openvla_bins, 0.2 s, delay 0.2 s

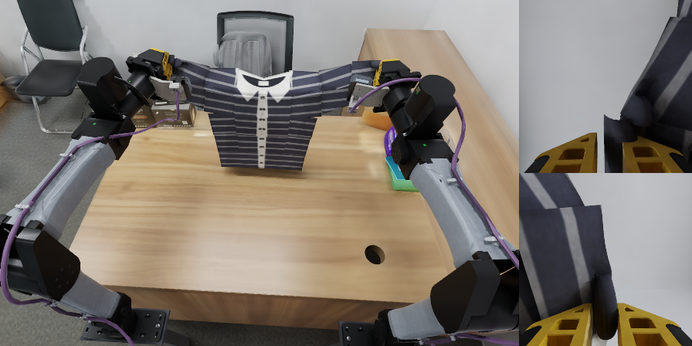R 282 -240 626, -11 -86 49, -1 -49 -87, 11. L -220 -268 641, 39 -80 46, 0 50 87, 11. Camera 818, 0 -58 -81

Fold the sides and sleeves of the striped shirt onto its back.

128 128 128 128 128 128 0 128 128 128 128 128 128 0
